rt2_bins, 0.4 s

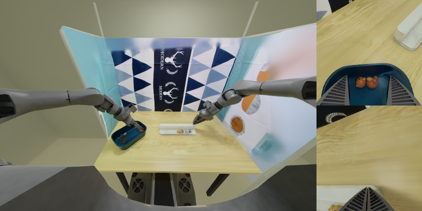R 336 -283 63, 28 39 -88, -4 -91 -41, 0. L 302 180 64, 36 -39 -85, -75 -67 0, 79. Base. Camera -239 25 578, 86 0 -51, 0 -100 0

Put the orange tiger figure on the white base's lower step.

0 128 128 128 128 128 128 255 127 127 104 128 129 127 86 128 128 128
